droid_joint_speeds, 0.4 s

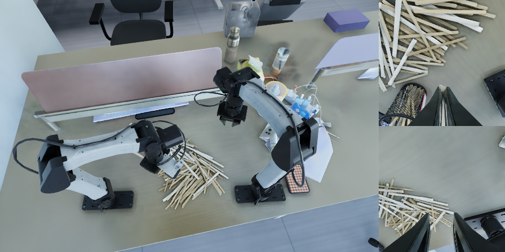R joints 27 90 87 -87 0 45, 238 -190 192, 0 0 -100, -31 -95 0, 30. L joints -66 83 66 -73 -1 56, 97 94 127, 0 1 -100, -85 53 0, 7. Camera -200 -24 896, 52 -1 -85, -4 -100 -1

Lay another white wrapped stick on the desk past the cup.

[0.00, 0.00, 0.00, 0.00, 0.00, 0.00, 0.70, 0.46, -0.27, -0.14, -0.12, 0.00, 0.29, 0.96]
